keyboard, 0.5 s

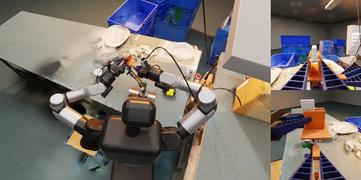R 9 859 672, -74 29 61, 63 -1 77, 16. L -60 801 705, 61 -26 75, 77 -3 -63, 28. Camera 1221, 1 87 49, 100 -1 0

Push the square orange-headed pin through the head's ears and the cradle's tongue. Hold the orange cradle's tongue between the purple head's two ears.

R> a4 w4 x16 L> r1 x28
